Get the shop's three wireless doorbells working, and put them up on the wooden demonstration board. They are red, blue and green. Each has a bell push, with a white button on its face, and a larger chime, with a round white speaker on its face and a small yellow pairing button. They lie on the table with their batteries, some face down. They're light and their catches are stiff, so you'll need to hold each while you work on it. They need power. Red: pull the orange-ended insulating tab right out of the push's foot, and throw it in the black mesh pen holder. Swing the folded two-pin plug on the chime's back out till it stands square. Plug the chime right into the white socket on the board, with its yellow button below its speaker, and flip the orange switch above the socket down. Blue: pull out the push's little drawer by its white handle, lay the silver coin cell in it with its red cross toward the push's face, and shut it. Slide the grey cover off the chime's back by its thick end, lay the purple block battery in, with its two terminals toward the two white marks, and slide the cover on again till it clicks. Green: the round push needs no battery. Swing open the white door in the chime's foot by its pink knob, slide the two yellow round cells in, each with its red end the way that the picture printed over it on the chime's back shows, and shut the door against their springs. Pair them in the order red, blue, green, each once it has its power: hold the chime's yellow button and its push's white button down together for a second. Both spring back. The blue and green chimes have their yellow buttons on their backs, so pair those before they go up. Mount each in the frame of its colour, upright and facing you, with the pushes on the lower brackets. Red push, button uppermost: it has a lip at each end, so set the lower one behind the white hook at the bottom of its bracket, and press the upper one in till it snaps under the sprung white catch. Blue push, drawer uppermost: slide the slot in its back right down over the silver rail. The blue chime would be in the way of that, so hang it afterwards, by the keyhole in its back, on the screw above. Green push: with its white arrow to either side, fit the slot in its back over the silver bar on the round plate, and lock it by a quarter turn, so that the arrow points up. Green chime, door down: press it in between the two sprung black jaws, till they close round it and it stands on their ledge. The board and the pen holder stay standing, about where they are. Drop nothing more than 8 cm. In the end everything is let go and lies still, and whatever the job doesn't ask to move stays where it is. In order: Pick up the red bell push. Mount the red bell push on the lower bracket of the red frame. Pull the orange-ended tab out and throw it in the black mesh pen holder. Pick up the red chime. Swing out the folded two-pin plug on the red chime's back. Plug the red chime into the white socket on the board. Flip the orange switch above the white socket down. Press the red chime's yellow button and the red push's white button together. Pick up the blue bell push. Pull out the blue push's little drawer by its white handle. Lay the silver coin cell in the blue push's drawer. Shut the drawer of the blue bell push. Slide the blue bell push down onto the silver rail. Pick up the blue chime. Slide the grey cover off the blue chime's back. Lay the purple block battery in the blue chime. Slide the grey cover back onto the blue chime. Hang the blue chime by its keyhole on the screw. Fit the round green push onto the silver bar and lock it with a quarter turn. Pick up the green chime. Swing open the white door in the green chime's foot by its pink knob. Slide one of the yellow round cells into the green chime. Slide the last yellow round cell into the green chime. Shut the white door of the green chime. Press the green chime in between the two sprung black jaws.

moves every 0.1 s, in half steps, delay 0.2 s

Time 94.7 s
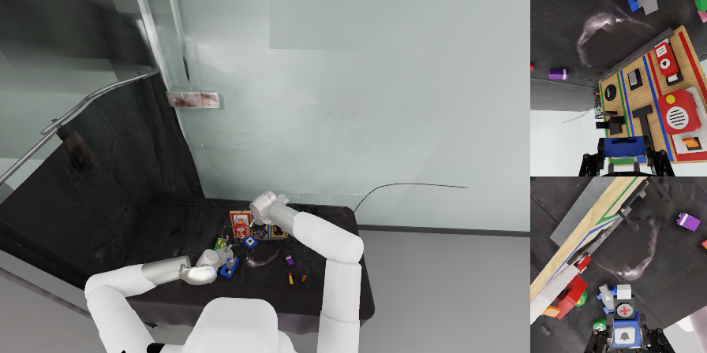C547 R497737382491599509571513430030e555646319 L488746374546565561429486569046e381700312

R506492496498518504479 L512514495496514504490
R512484493496536506479 L521528491493530508490
R519488491495558510486 L533546488489550513490
R523500487493572514500 L541556487487564513490
R529510484489578515500 L541562489489568511490
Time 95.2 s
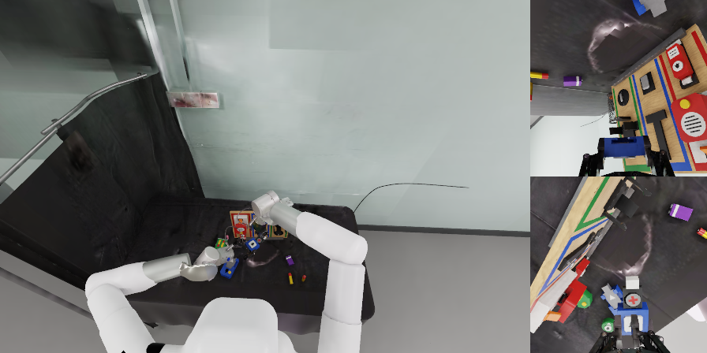C547 R499736381489599509555514418010e558645318 L491750372553569549442487581046e383699313

R527512484489578515500 L544562491490568507490
R525518484487578515500e560534500 L541562489490566503490
R527522482485578515500e564546502 L541560489490564499490
R525526480483578517500 L530544494494546498490
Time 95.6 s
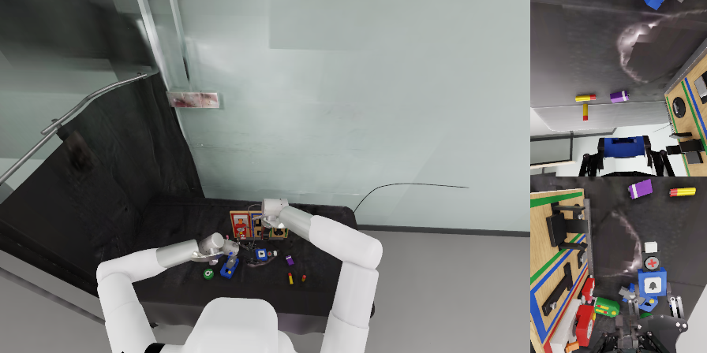C547 R504737379484598511500511401009e567647317 L500763368566574513489492599046e390695321

R525526480483576515500 L522530499498528498490
R525528480481576515500 L512514499498512498490
R523528481479576517500e531506486 L504506500e513486509
R527528480477580517500e517472479 Le506480508
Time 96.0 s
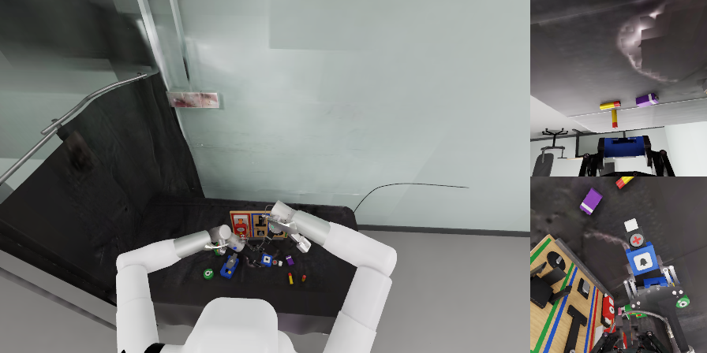C547 R510741376479597511446498416009e579656316 L505770367567573491518496598046e401695328

R541528485477590513500e516464475
R547530485475594512500 L504498502
R547534481473594512500 L504498500
R543534483473588512500
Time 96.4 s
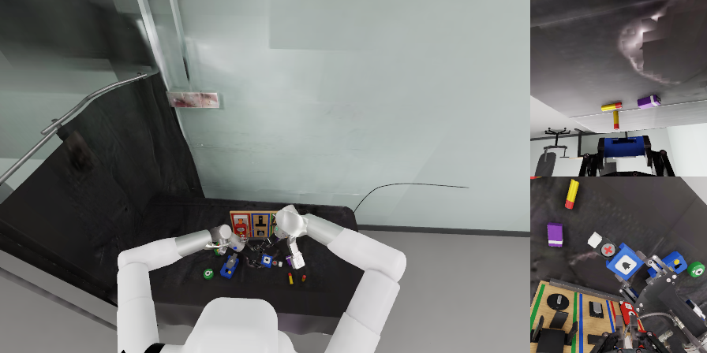C547 R513745373471595510413478455009e584656314 L505771367567573489519497598046e402693329

R537532484473578514500e547534481
R531530484473574514500e553548481
R525532478471576518500 Le504486504
R523532479471574516500 Le504484504
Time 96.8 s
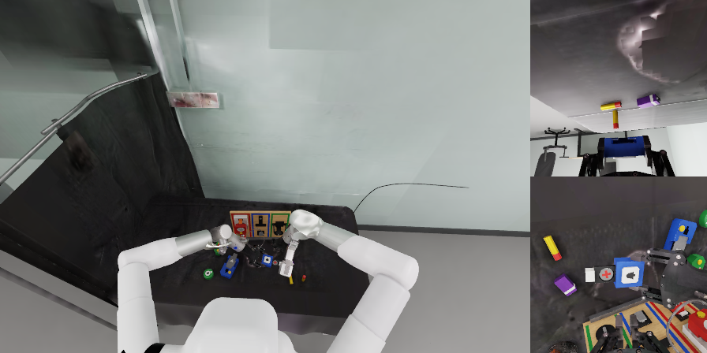C547 R520751370468594511408466519009e590656309 L506771367567573490519497598046e402693329

R527534480471574514500
R529536480469574514500e539546478
R529536480467572516500e539550476
R523536481467572518500
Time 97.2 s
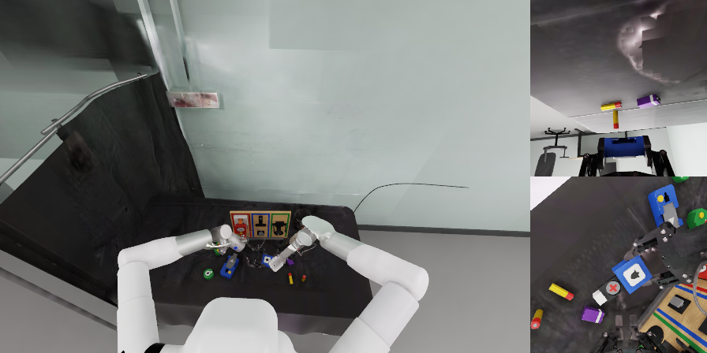C547 R525756366463592512438466571009e598663305 L506771367567573490519496598046e403691330

R523536483467574516500
R521538481467570516500
R519538483467566514500
R513534485477546509500
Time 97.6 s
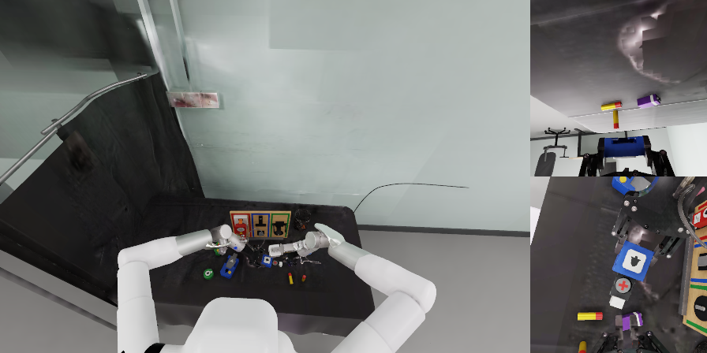C547 R529762363458590512488482598009e604671301 L506771367567573490519497598046e403691330

R505526492486528507500e509530491
R502516494492512504500
R500508496
hold
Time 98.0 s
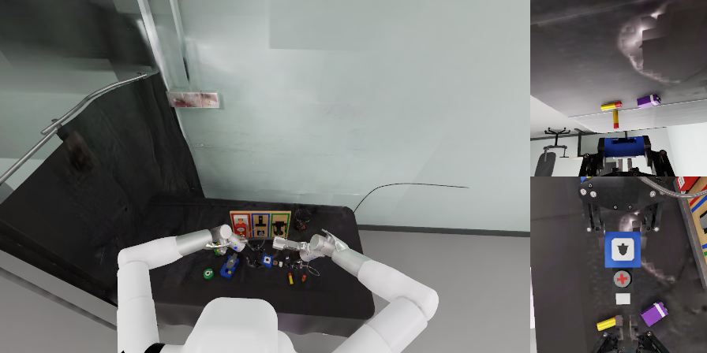C547 R531767361455589512518496598009e607676298 L506771367567573490519497598046e403691330

hold
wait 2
R494524500
R488544503
R474532502
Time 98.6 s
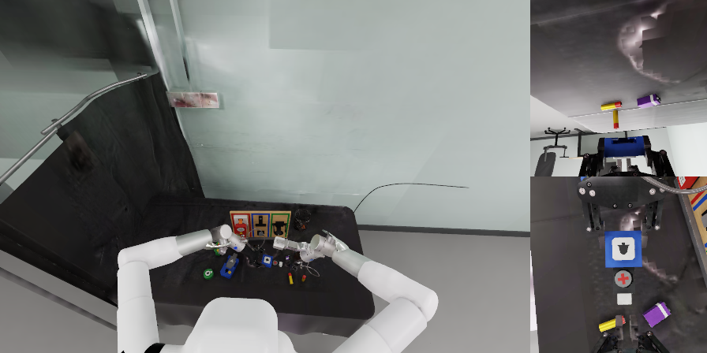C547 R531769361455588512519497598009e606677299 L506771367567573490519497598046e403691330

R464510502
R456496507
R454494509
R472496506
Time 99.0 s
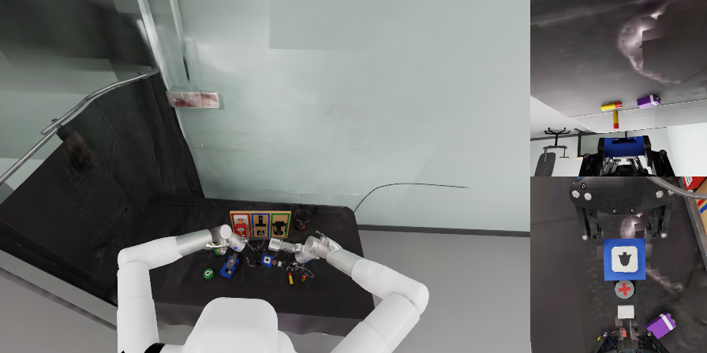C547 R526773362455589511519497598009e604679303 L506771367567573490519497598046e403691330

R484498503
R488498501
R486496501
R486496503
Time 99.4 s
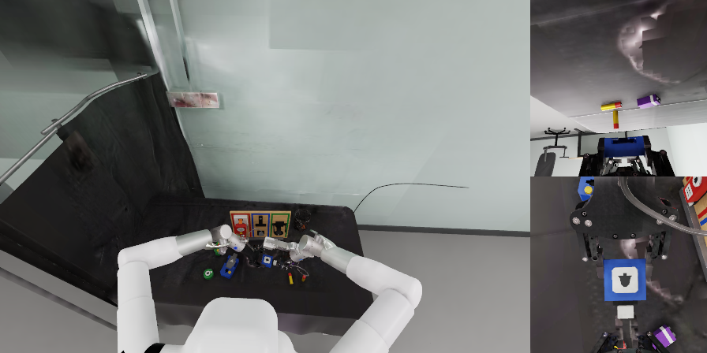C547 R521773363455589511519497598009e601679306 L506771367567573490519497598046e403691330

R490498501
R494498500
R498490498
R502482498
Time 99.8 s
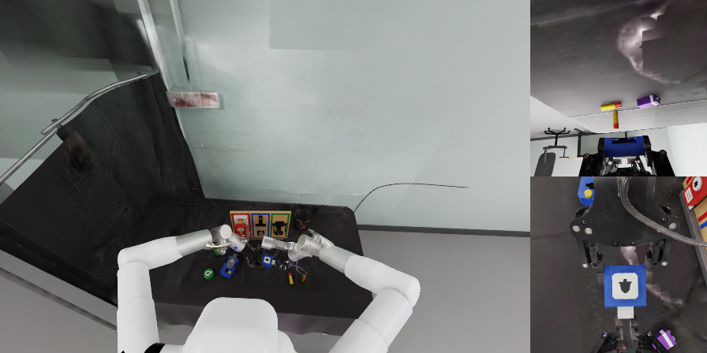C547 R520772363455589511519497598009e600679306 L505771367567573490519497598046e403691330

R508470498
R514462499
R510474499
R504488502
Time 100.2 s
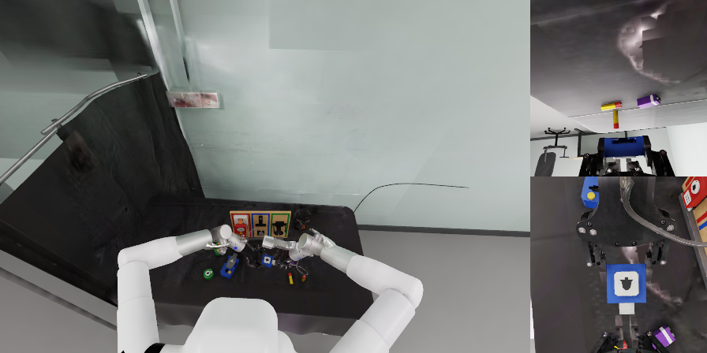C547 R521769363455588511519498598009e601678305 L506771367567573490519497598046e403691330

hold
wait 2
L498498502492482500490
L496496502486466499490
L488496503474446494490
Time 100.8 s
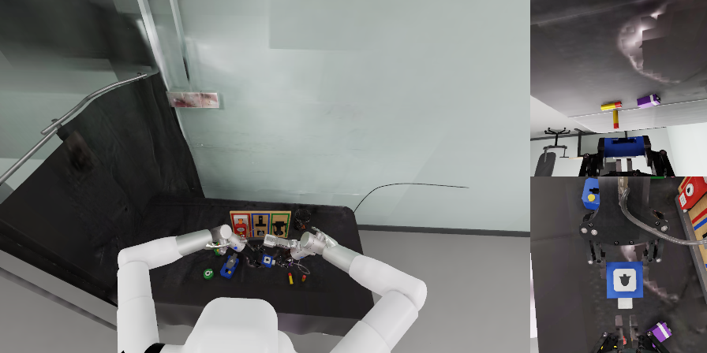C547 R522766363454588511519497598009e602677304 L506771367567573490516498599046e402692329

L486494503465430490490
L482496501461426486490
L486494497459430483490
L484496499457432479490
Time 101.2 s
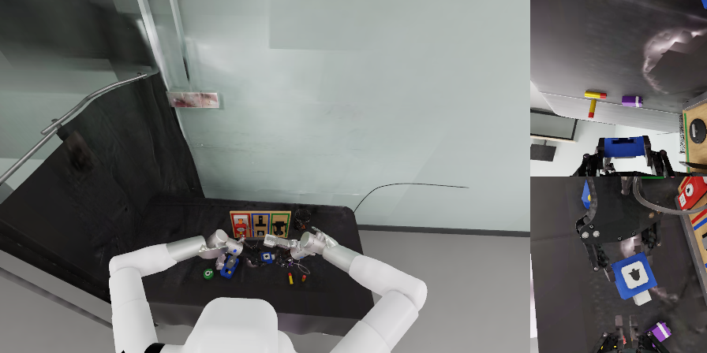C547 R522766363455588511519497598009e602677304 L505769368572569506475518595046e395696324

L484496499456432475490
L484496501456434471490
L484496499454436469490
L484498501454440465490
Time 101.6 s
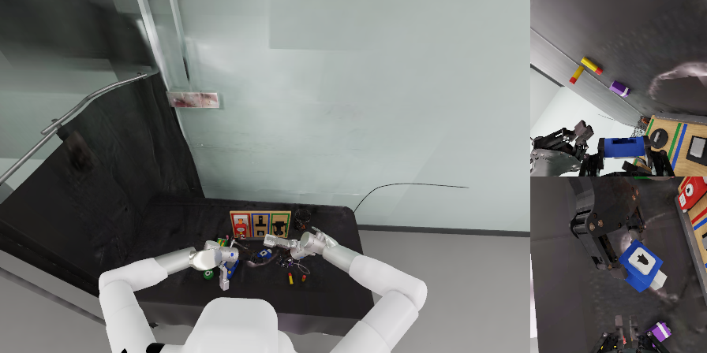C547 R522766363455588511519497598009e602677304 L503766369576560523441551562046e387704315

L486498499454442463490
L484500499453442461490
L486498499453444457490
L486498499453448455490
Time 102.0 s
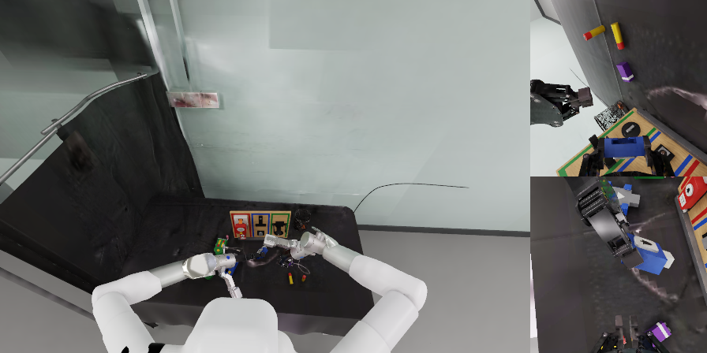C547 R522766363455588511519497598009e602677304 L501764370577550539442581512046e383711307

L486496499453450453490e495542452
L486496499455452451490e499546450
L488498497455452447490
L490498497455456445490
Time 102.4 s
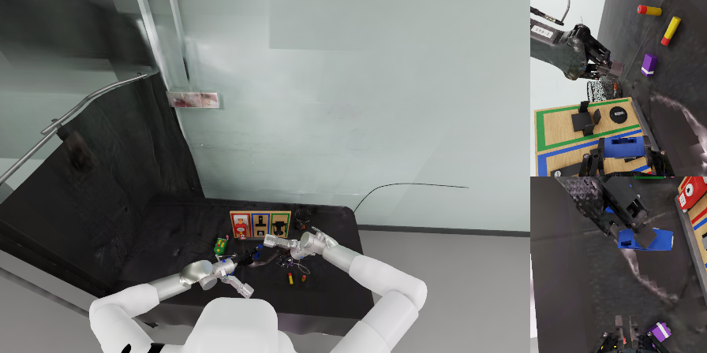C547 R522766363455588511519497598009e602677304 L499761371575539554477591465046e381718298

L492496497456458441490
R500486502506512506540 L490496499458460438490
R498470502515524513540 L492498497458462438490
R488462503522540529540 L490496499460462436490
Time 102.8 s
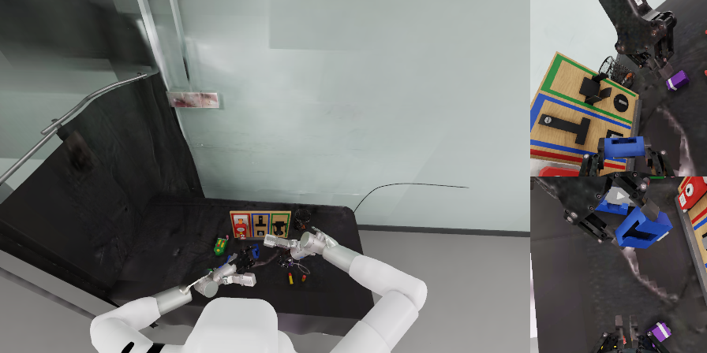C547 R522766363454588513521496598014e604677302 L496759372569528566529573439046e383727289

R482464501527550540522 L492492498460464434490
R480472497525552549510 L492494498462466432490
R476476495523552551500 L490492501466468430490
R474480498515550555500 L488496499465470428490
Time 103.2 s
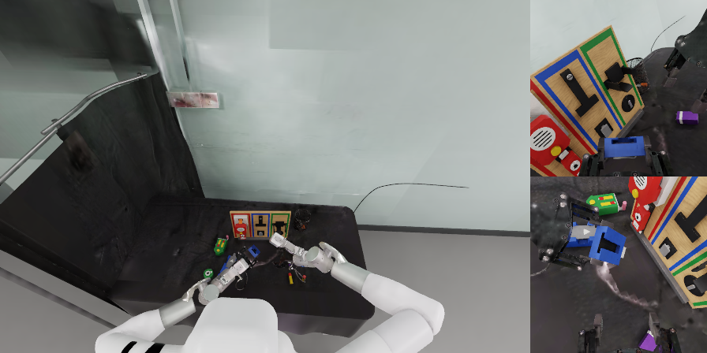C547 R519758366445571543551488585058e611683291 L493758373561518577572530437046e388735279

R470482496512544559500 L488498501467470428490
R468484502504540564500 L488496501469472426490
R460486500498534568500 L490496501471474424490
R454484505484526567500e481560515 L488496501475476423490
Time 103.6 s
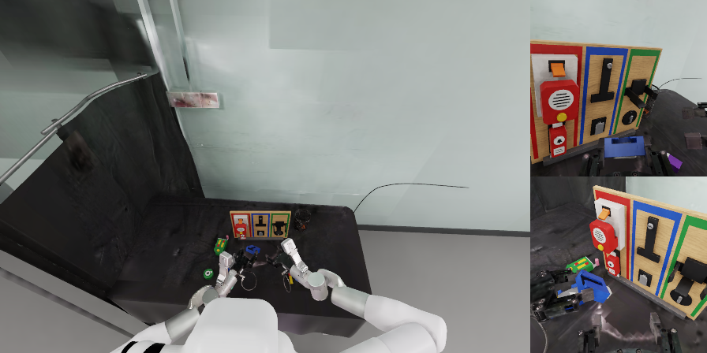C547 R514751368442539571579505561059e614691284 L491756374550509586585473454046e395743269

R452486507472518568500e479556513 L490496501477476423490
R451480515458510561500 L488496501479478421490e567524446
R449486513447500551500 L490494501481480419490e571520448
R453476519444496540500 L486496503483480419490
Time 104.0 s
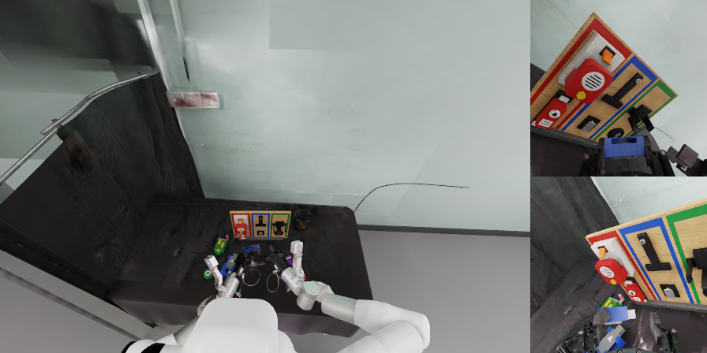C547 R505747369441522577575552542059e611701287 L488754374537500593560424476046e406748259

R457478523440496528500 L488494503487482419490
R467478524459496517500 L488492501489484419490
R475484522477498509500 L486494501491484418490
R491498511488500503500e490516505 L486494501495486420490
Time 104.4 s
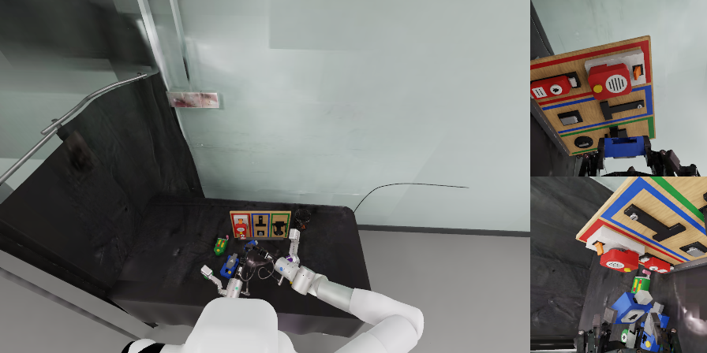C547 R495745371432537564557581514059e608701292 L486753375522493597507401491046e420751251

R496494506e496520496 L488494503499488424490
L492496502501492446490e528500498
L494500500500494466490e503502510
L500498500501498488490
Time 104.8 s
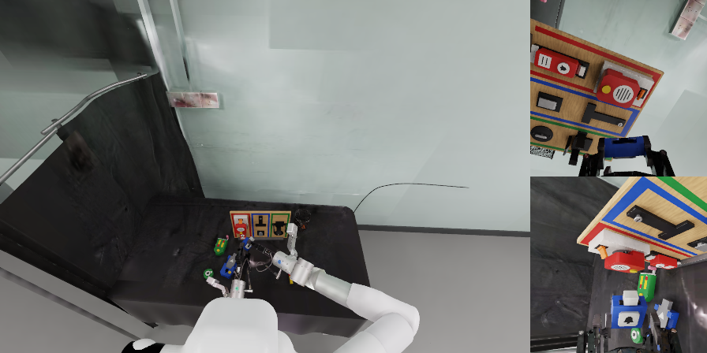C547 R493743373431540560555583508059e606703293 L483752375508487599454411492046e433751245

L504498500
L504498498
hold
hold
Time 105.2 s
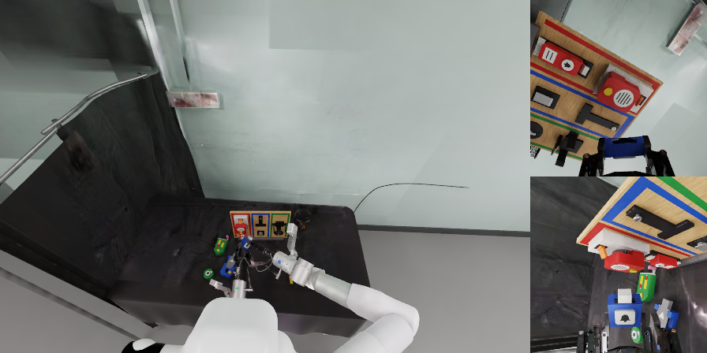C547 R493743373431540560555583508059e606703293 L483752376505487599446417491046e433751246

hold
hold
R491506511
R483510517
R485510513
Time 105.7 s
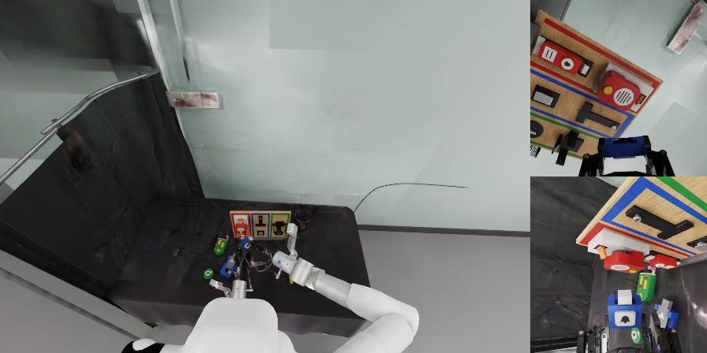C547 R493744374431540560555583508059e606704294 L483751375505486599446416491046e433751246

R489508511
R489508511
R489508509e486524503
R489510509e488526501
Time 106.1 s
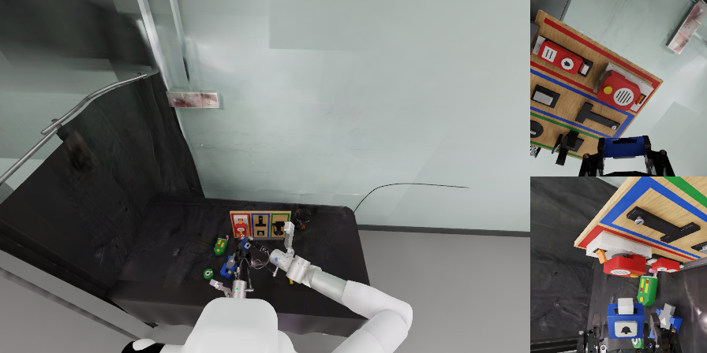C547 R490745377431539560555583508059e603705296 L483751375505486599446416491046e433751246

R490508507
R492504506
R492504506
R494502504500500500473
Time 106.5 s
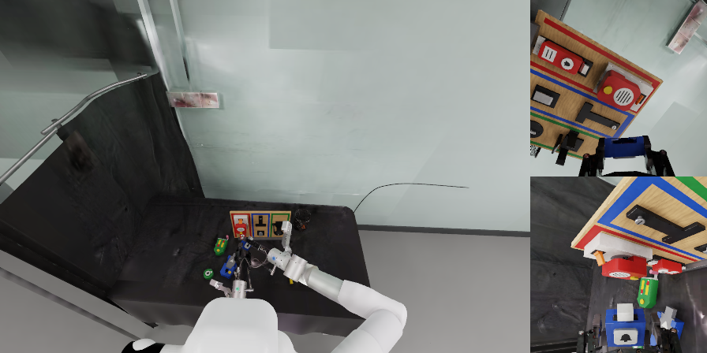C547 R488747378431540560555583508059e601709297 L483751375505486599446416491046e433751246

R498502500500500500473e496510498
R500500500500500498481e498510496
R500502500500500500487
R500500500500500500487
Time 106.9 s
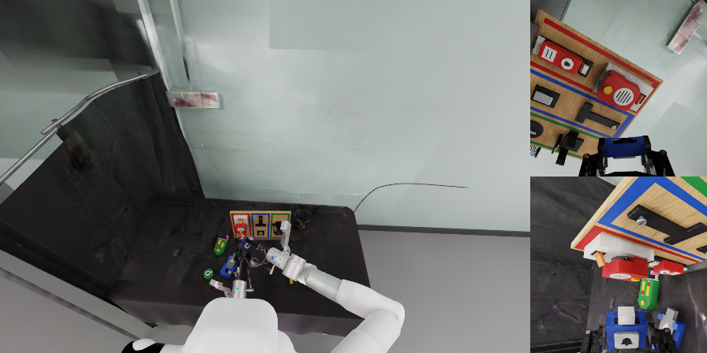C547 R487747379431540560555583508046e600710298 L483751375505486599446416491046e433751246

R500500500500500500487
hold
hold
hold
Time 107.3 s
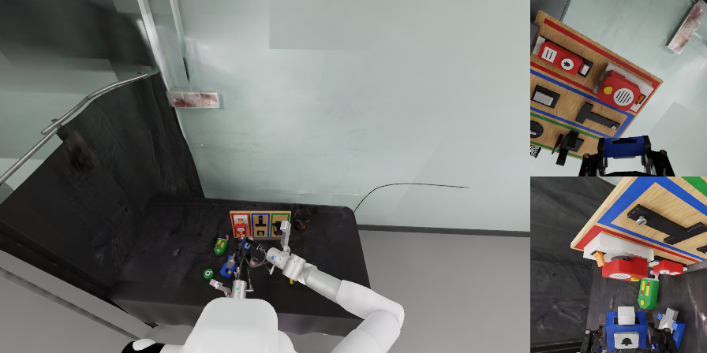C547 R487747379431540560555583508046e600710298 L483752375505486599446416491046e433751246

hold
L500500502500500500514
L500500502500500500513
L500500500500500500510
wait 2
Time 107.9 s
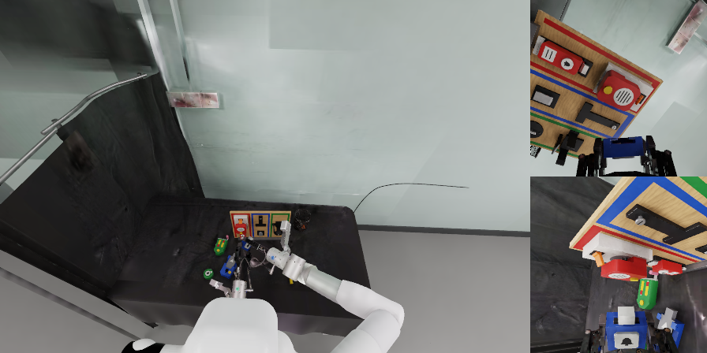C547 R487747379431540560555583508046e600710298 L483751375505486599446416491056e433751246

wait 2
L499502490
L499504478
L498504462
L497506452e465492480
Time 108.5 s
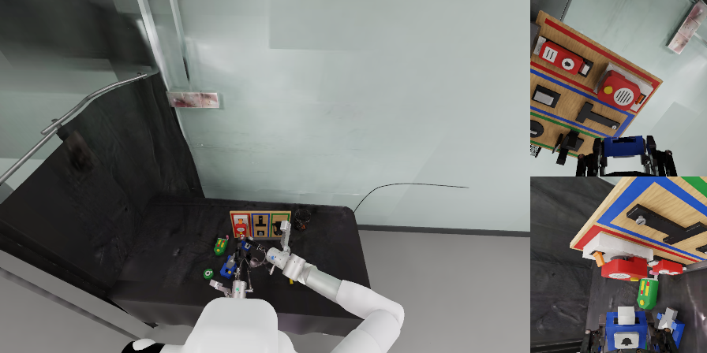C547 R487747379431540560555583508046e600710298 L483752374505486599446416491057e432751245

R506508508511504491490 L488512461495502518500e441492490
R513516515523510483490 L480516473492506537500
R517534517534518470490e482526503 L461518486492510559500
R519544521544522459490e471536510 L451524493489516577500
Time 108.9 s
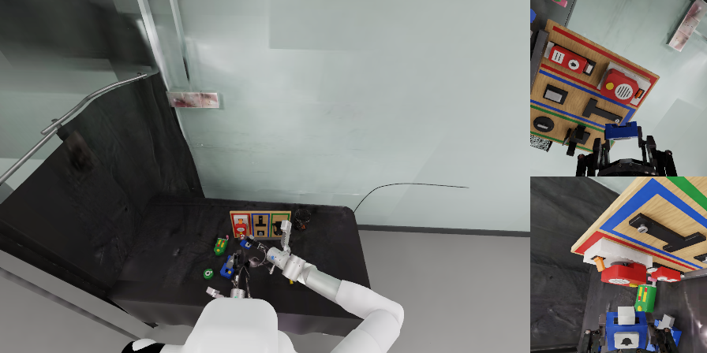C547 R489747381434539565559580512046e600711298 L481754367507489599453412493057e424749243

R517550521541524455490 L444520501491520585500
R520550525539526453490 L446512505495522582500
R520546529535528450490 L446510507499526582500e383442545
R520548531533528446490 L446510507499528580500
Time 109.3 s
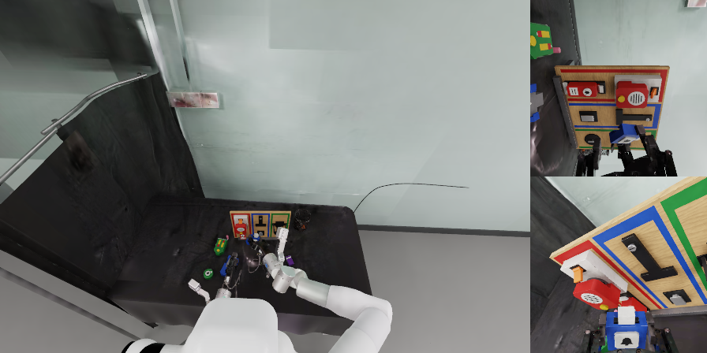C547 R494754388458531586582553521046e593716301 L472759366520505598505400504057e402744247

R518542537529528448490 L441508512503530580500
R519542541525530448490 L443502512505536580500
R510528537516522463490 L443502514507540578500
R502520530507512480490e458528501 L443498516511542575500
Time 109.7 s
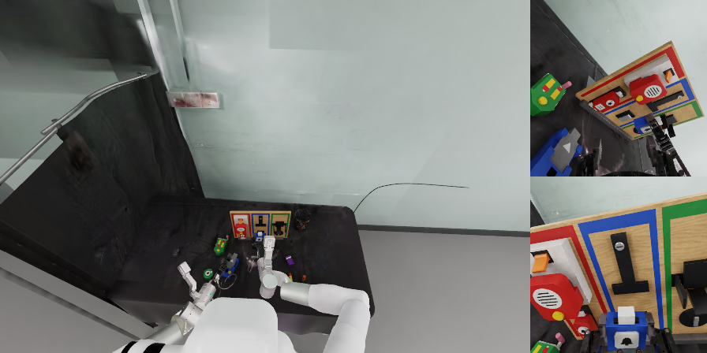C547 R500762396488519598599514509046e580722308 L462762367534521592559419497057e381730257

R505510516503506492490e485524489 L441496516515544575500
R504510502 L443492516514548571500
R500504498 L443488516516548565500
L441484518518548563500
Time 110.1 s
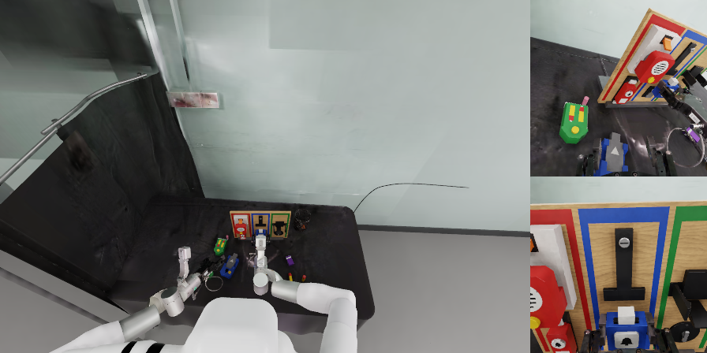C547 R501765401499514599600500501046e571726310 L452763369546537580586461468057e367710266

L457484515513536545500
Re503514486 L469480514510522527500
Re503514486 L486488507505510512500
R504506498 L492494504
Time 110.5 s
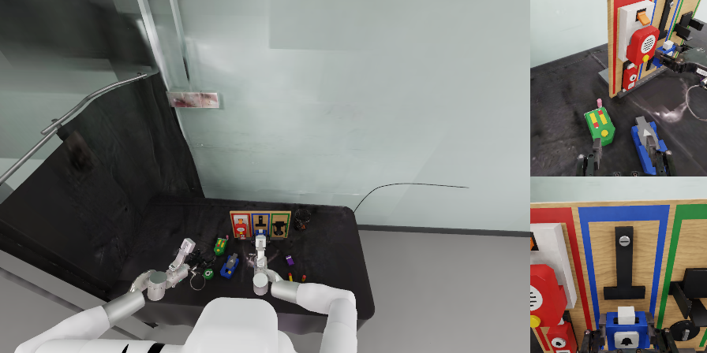C547 R501765401499514599600500501046e571726309 L444760371553549569581497441057e362695269

hold
hold
hold
hold
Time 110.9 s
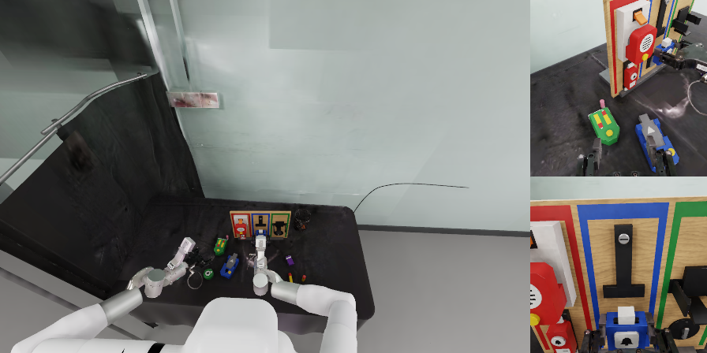C547 R501766400499514599600500501046e571728308 L442759371553550569579500439057e362693270

hold
hold
hold
hold
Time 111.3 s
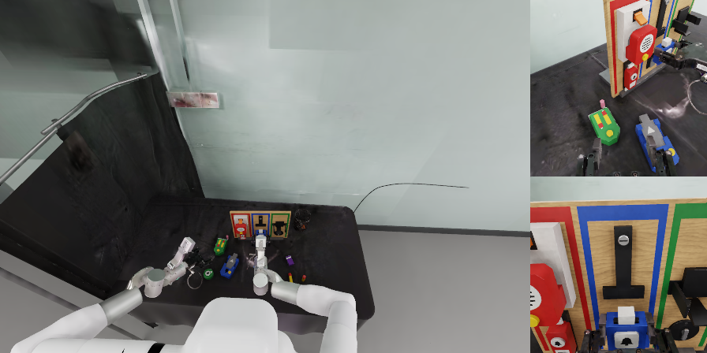C547 R501766401499514599600500501046e571728308 L442759371553549569579500439057e362693270

R499498512
R497496524
R499496524
R499494518
R499498510
R498500506e497512490
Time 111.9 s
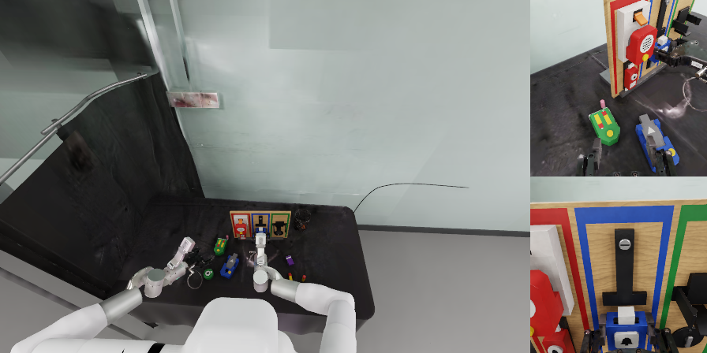C547 R501766404499514599600500501046e570728308 L442759371553549569579500439057e362693270

R498504502e497514488
R500510502
R500510502
R500510502
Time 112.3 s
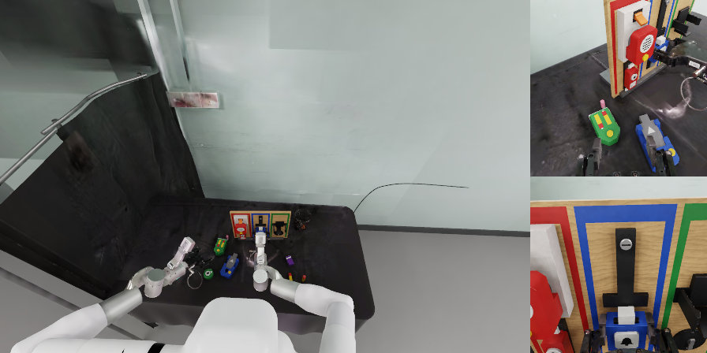C547 R501766405499514599600500501046e570729307 L442759371553549569579500439057e362693270

R502518502
R502526502
R502528502
R502524502e491516487
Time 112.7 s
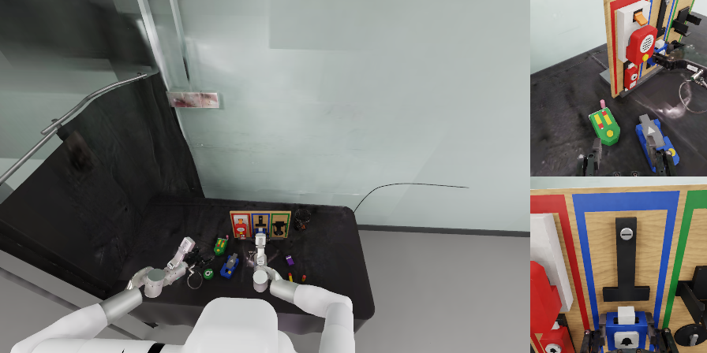C547 R500769405499514599600501501046e568731307 L442759371553549569579500439057e362693270

R502518502e493516486
R502512502
R500510502
R500512502
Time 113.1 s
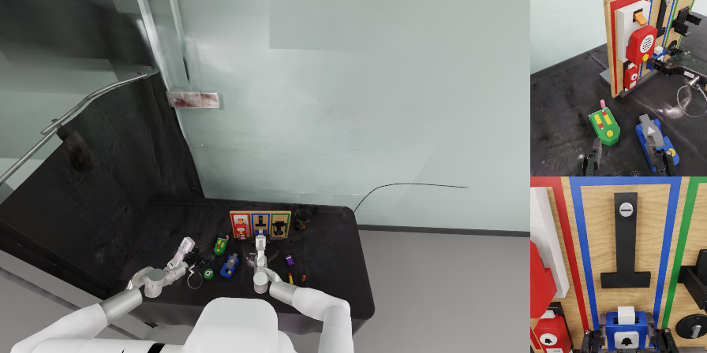C547 R501773405499514599600500501046e567733305 L442759371553549569579500439057e362693270

R502514502
R502514502
R502508502
R502504502
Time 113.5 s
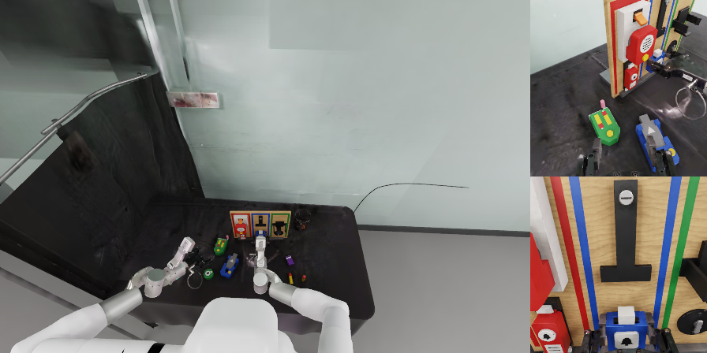C547 R500776405499514599600500501046e566734304 L442759371553549569579500439057e362693270

hold
hold
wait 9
R502502502498500498514
R502502502498500498511
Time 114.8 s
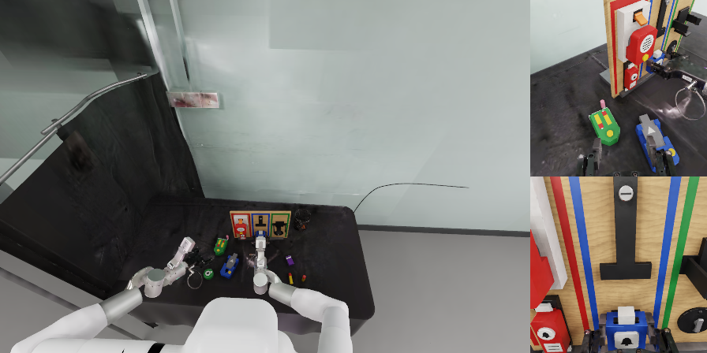C547 R500776405499514599600500501046e565734304 L442759371553549569579500439057e362693270

R502500502500500500508
R498498500
hold
hold
